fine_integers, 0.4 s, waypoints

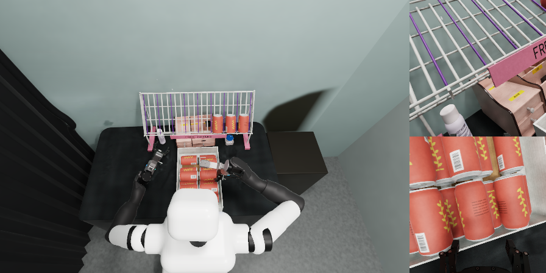R 394 -92 156, 28 26 -92, 95 -17 24, 72. L 593 263 125, 96 -27 -11, -29 -87 -41, 72. Camera -101 -23 1324, 54 0 -84, 1 -100 0
39367,-9180,15600,-23151,-20076,-6139,7240,59307,26303,12511,-21393,7756,-20226,7240

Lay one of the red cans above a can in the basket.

31437,-5180,14231,-21652,-22752,-38,7240,59307,26303,12511,-21393,7756,-20226,7240
